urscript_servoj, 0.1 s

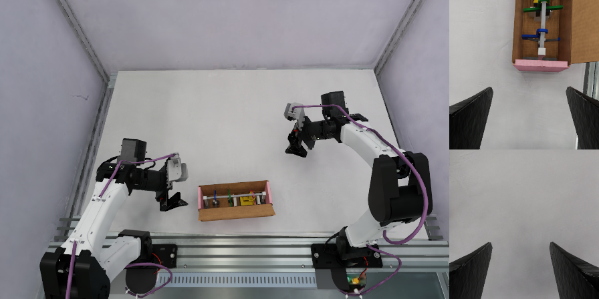R joints 7 93 61 -28 -45 -51, 344 -161 100, 26 74 -62, 94 -34 0, 65. L joints -6 57 40 -54 52 69, 171 175 124, 12 -81 -57, -99 -13 -3, 84. Camera -167 21 946, 50 4 -87, 0 -100 -4
servoj([0.1270, 1.6178, 1.0614, -0.4957, -0.7787, -0.8858]) # right
rq_move(60) # right
servoj([-0.0985, 0.9887, 0.6966, -0.9428, 0.9110, 1.1958]) # left
rq_move(4) # left

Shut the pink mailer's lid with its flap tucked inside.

rq_move(59) # right
servoj([0.0298, 1.0855, 0.5836, -0.9778, 1.0834, 1.4787]) # left
rq_move(0) # left
